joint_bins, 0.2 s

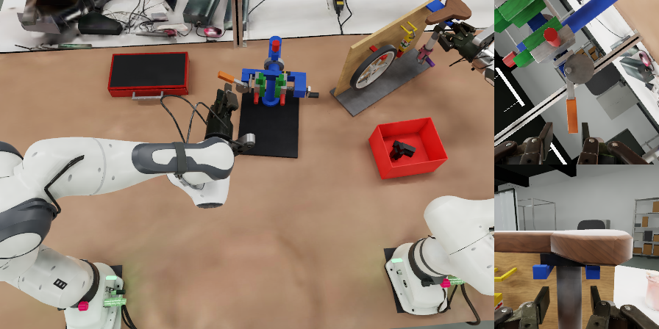R joints -66 57 51 -90 79 138 -139, 798 -729 246, 85 52 -2, 52 -85 2, 51. L joints -30 7 -32 -133 120 110 -15, 481 59 363, 99 -13 -1, 7 59 -81, 36. Camera -164 24 1267, 41 -2 -91, -6 -100 -1

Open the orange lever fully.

123 125 128 122 128 126 127 147 128 128 128 128 128 128 128 105
